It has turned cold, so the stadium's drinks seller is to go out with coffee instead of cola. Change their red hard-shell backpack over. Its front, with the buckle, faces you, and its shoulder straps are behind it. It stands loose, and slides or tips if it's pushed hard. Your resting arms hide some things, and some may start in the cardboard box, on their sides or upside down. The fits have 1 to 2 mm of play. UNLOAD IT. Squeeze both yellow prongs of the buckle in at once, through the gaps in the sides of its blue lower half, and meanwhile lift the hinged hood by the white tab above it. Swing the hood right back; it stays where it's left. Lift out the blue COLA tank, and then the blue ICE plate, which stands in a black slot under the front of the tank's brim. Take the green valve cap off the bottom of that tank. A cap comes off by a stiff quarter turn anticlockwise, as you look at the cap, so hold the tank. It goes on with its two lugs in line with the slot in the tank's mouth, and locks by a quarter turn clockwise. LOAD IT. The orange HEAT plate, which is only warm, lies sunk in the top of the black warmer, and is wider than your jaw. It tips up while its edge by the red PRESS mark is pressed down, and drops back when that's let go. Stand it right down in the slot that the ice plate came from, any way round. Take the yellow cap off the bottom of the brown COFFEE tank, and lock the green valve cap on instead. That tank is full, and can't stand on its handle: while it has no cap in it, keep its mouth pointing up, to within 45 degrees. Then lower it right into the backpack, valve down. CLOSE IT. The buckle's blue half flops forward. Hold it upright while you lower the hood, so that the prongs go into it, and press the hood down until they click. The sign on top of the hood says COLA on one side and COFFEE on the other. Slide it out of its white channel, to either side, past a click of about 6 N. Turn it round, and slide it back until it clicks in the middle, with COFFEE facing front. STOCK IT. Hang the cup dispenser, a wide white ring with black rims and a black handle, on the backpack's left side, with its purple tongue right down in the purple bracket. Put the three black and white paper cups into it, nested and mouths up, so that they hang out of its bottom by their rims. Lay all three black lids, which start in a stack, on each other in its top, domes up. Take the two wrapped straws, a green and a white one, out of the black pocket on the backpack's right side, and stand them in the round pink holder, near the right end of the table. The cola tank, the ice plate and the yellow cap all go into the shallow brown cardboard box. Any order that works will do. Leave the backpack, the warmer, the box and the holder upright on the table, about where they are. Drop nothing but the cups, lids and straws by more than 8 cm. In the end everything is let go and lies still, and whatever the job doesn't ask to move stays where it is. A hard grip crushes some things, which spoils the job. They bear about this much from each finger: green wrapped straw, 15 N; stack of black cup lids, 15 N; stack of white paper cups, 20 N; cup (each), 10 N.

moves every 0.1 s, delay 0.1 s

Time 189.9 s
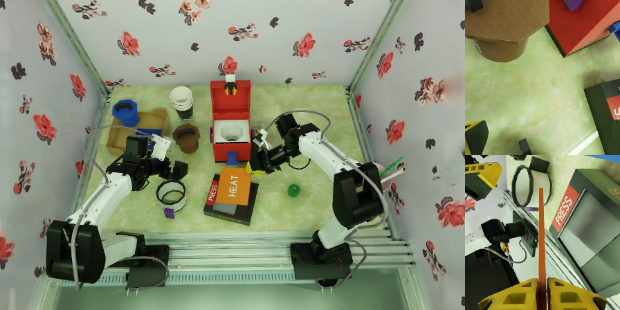C560 R509700349417551479548586520005 L444714365556564553582469451093

R503474513525489508496 L483459524540511490500
R502475515525489508496 L484458523542511493500
R501476517524490508496 L485461521542511495500
R501476519524490509496 L485466520541511498500
R500477522524491509496 L488475520540513500500
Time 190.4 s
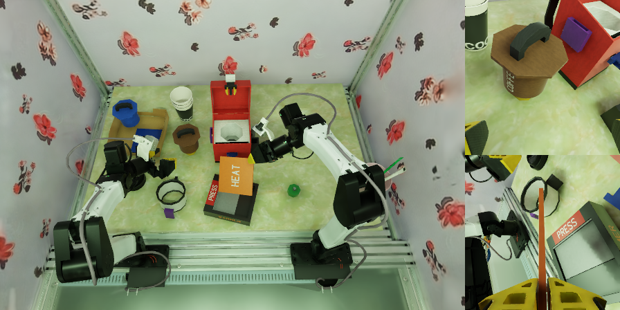C560 R510692354416551484538578549005 L437710371564539566576478439093

R499479524523490509496 L490480520540513502500
R498483524521491508496 L497490522535514502500
R497487524518492508496 L502497524530514503500
R497490521514493508496 L505500525527514503500
R497490521513493508496 L507502525521512503500
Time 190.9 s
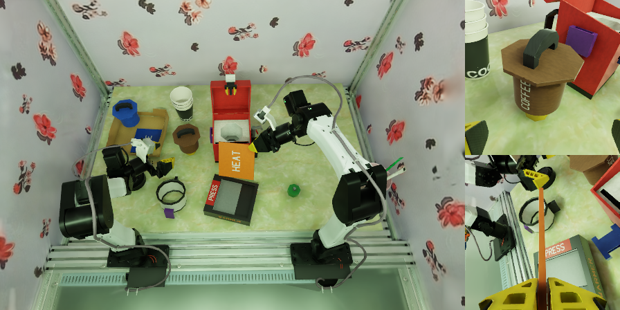C560 R510685362414550491528562573005 L436719378574524563567487427093

R496488522513493508496 L509501528518511503500
R496487522514493509496 L512502530515510503500
R496491517509495509496 L510497523513508503500
R496489519511494510496 L505493514511505502500
R495485524515492511496 L501491506508503501500
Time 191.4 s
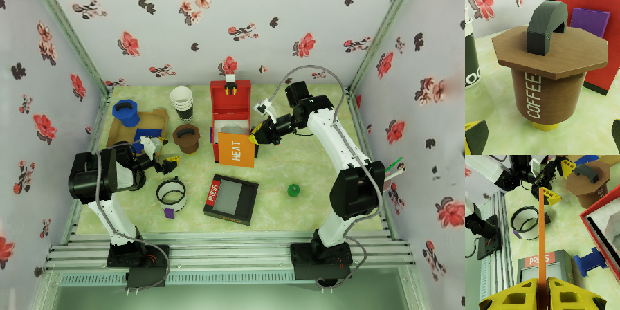C560 R510680368413549494521547585005 L439725385579519558560494420093

R495481529520490512496 L500490505507503501500
R496480530522489512496 L500490504506502501500
R496482527522489512496 L500490504506502501500
R496483526522489511496 L499490505506502501500
R497491526521489511496 L499491505506502501500
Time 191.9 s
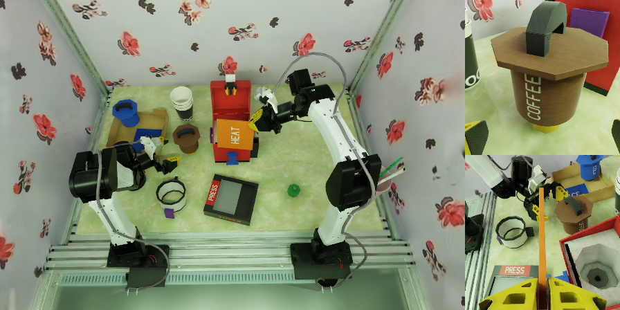C560 R510674378411545498510524597005 L440725385580519557559494420093

R497497526520489511496 L499492504505502501500
R498502521514491509496 L499494503504501501500
R497507515508493508496 L499496502
R497507510505495508496 L498498501
R497508507502496508496 L498498501
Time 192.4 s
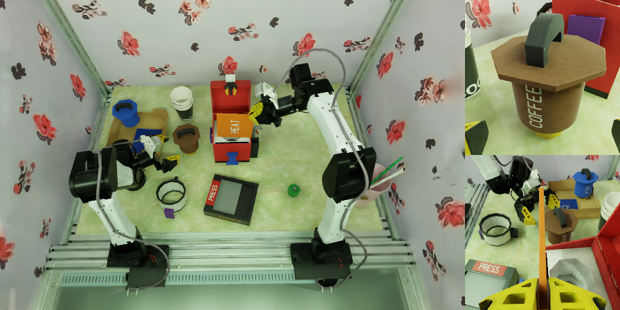C560 R510674383409542499501507600005 L440724386581517556558498418093

R497511507500497508496 L499498501
R497512508500498507496
R497512509501498507496
R497511509501498507496
R498507509502498507496
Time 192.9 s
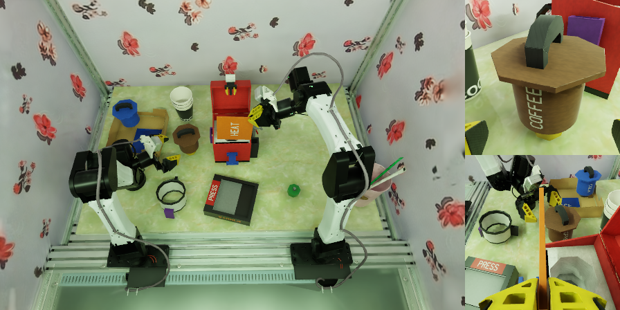C560 R510678383409542497501507600005 L440723386581517556557498418093

R498504508501498507496
R498503508501498507496
R498503507501498507496
R498503507501498507496
R497503507500498507496
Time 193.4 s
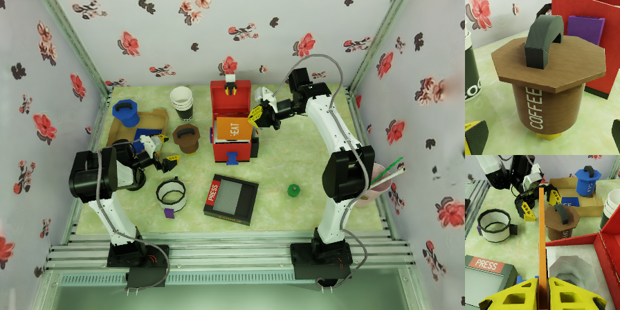C560 R510679383409542498500506600005 L440723386581517556557498418093

R498502507500498507496
R497502505500499505496
R498502503499499503496
hold
hold
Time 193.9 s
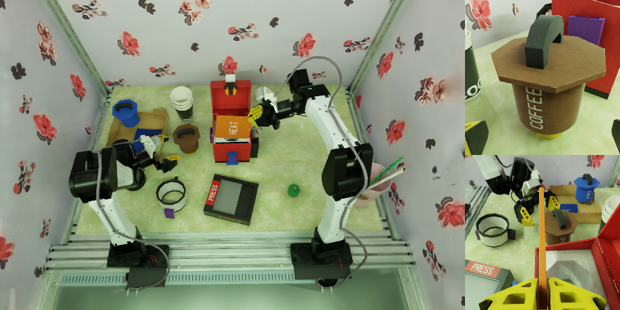C560 R509680385407536496498506600005 L440723386581517556557498418093

hold
R500498500
R500498500
R500498500
R500498500
R500498500
R500498500
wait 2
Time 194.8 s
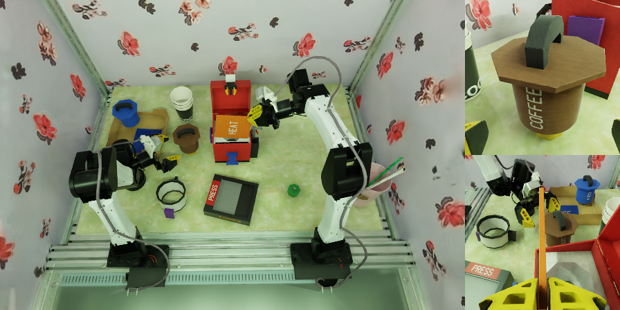C560 R509680385407536496498506600005 L440723386581517556557498418093

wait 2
R500504499
R500507499
R500509499
R500512499
R500515500499500500496
R500516500
R500512500
R500510500
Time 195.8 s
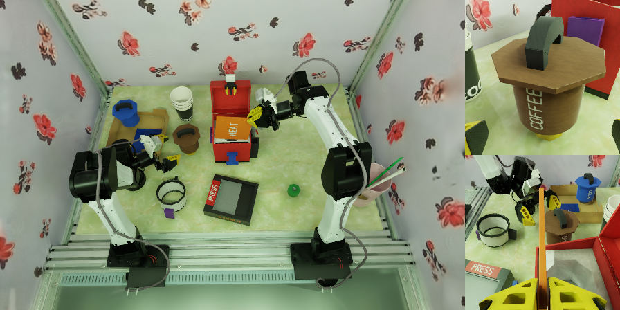C560 R509682385407536496498507600005 L440723386581517556557499418093

R500508500
R500508500
R500507500
R500507499
R500506499
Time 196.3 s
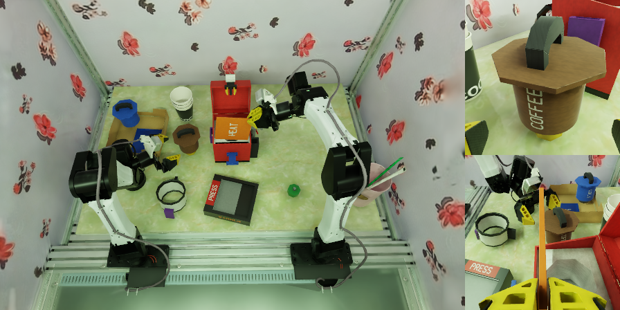C560 R509683385407536496498506600005 L440723386581517557558499418093

R500503500
hold
hold
hold
hold
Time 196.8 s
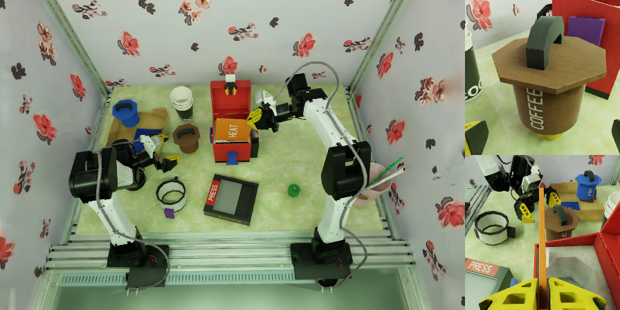C560 R509684385407536496498506600005 L440723387581517557558499418093

hold
R500501499500499502496
R500503499
R500504499
R501504499
R501502498
R501502497
R501502495
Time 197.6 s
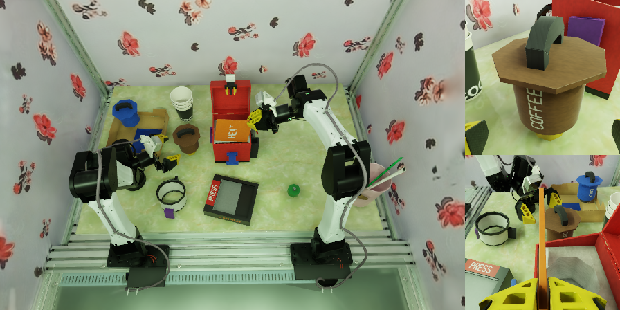C560 R509685385406534495497507600005 L440723387581517557558499418093

R500502494
R500503493
R501503492
R501504495
R501504497
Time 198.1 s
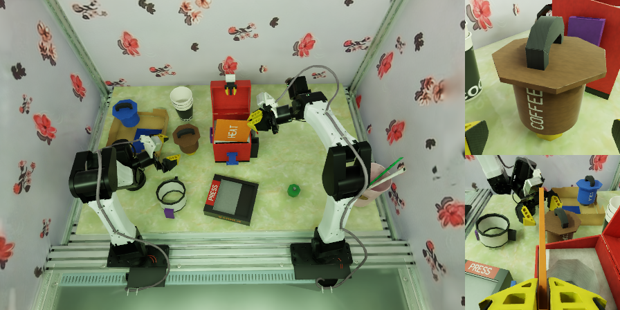C560 R509685384405532496497505600005 L440723387581517557558499418093

R501504499
R501505501
R501506502
R501506503
R502508502
R504509500
R504511500499500497496
R504512499499500496496
R500515499498500493496
R497517499498501490496
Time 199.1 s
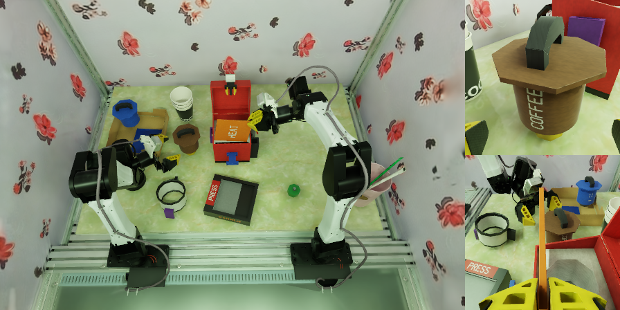C560 R509685385405532496497504600005 L440723387581517557558499418093

R496518500498501488496
R496521501498501487496
R495523501498501486496
R495524501497502487496
R497527501497502488496
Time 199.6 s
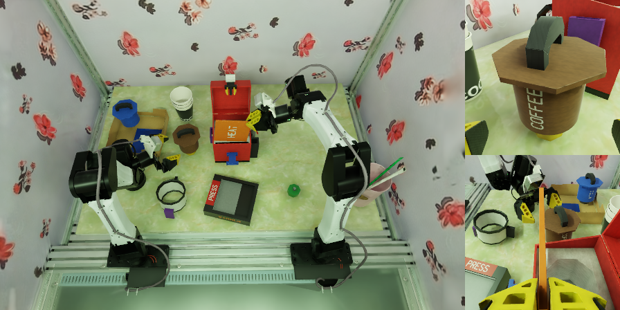C560 R508685384407536496497502600005 L440723387581517557558499418093

R498529502497502489496
R498529501496502489496
R498529501496502489496
R498529501496502489496
R498529501496502489496
R498529501496502489496
R498529501496502489496
R498529501496502489496
R498529501496502489496
R499519500497501493496
R500509500499501497496
R500503500498501498496
R500497501497502499496
R502497498497502499496
R503496496498502499496
R502496495
